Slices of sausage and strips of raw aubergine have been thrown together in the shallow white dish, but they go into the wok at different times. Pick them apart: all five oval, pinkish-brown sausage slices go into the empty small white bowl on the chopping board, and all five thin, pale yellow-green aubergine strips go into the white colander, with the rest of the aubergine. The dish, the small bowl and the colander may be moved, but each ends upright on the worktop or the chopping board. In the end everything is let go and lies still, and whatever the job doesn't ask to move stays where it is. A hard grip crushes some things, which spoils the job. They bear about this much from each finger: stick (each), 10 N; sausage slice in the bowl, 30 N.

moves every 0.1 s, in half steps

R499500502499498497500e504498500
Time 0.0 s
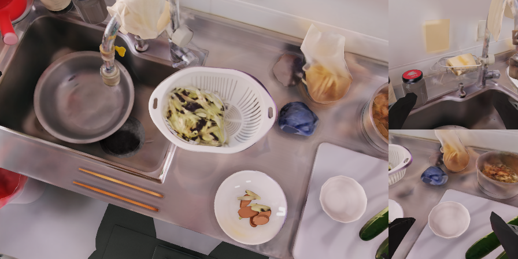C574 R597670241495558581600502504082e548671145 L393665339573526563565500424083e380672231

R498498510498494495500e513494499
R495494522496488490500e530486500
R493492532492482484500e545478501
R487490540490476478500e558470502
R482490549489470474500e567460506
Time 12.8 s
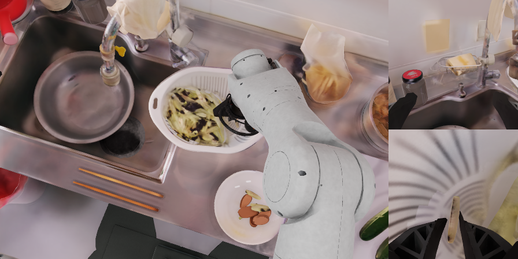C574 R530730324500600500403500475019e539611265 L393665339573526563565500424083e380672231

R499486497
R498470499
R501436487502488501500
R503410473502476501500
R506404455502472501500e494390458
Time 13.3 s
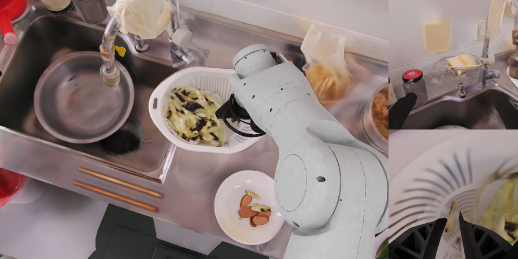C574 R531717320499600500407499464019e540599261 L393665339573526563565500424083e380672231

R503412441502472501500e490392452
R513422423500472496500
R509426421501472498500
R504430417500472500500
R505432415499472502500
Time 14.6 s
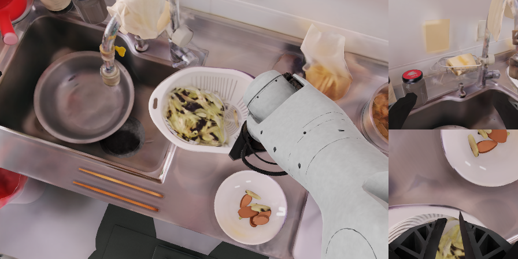C574 R533695296500600500423500437019e542573242 L393665339573526563565500424083e380672231

R529558462499476491500e508514512
R538602420497458492500e519526521
R526620387494450498500e524534525
R500604381493454506500e523532523
R487566406492470510500e515522515
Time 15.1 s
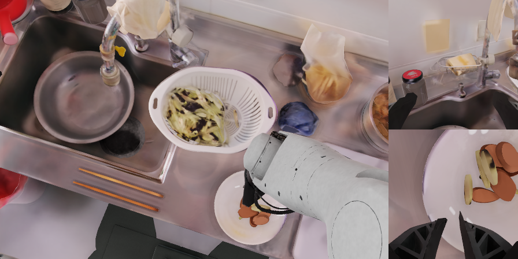C574 R537717277501600501451502413019e546578246 L393665339573526563565500424083e380672231

R493528454496490505500e506510507
R501506487
R502502496
hold
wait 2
R509508495503500497500
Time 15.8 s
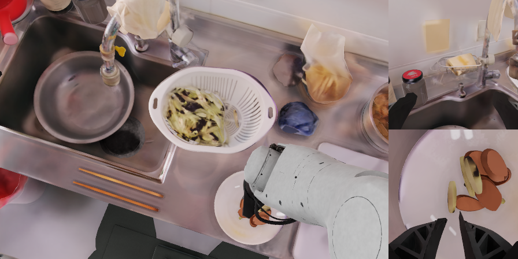C574 R537719274501600501453501412019e547579247 L393665339573526563565500424083e380672231

R514516488508502497500
R512524481509502495500
R512524481507502494500
R507526483507502494500
R506528490509502495500
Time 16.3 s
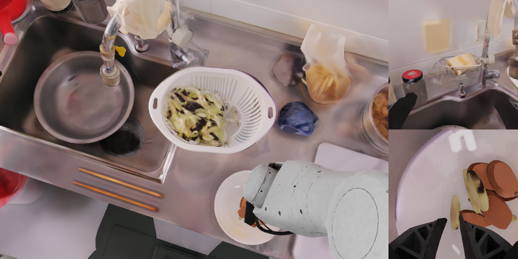C574 R540725272506599510451512413019e548582249 L393665339573526563565500424083e380672231

R501530492
R502532494
R502532501
R502522501
R500512500
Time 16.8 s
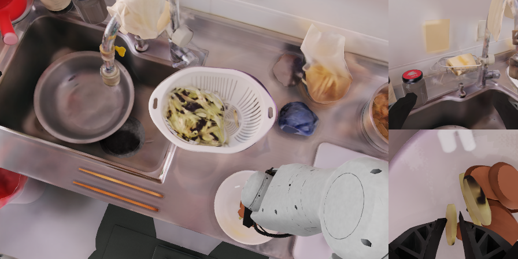C574 R541731271506599511451513414019e548587253 L393665339573526563565500424083e380672231

R502508501
R500506500500500500490
R500502500498500499490
R500500500498500499494
hold
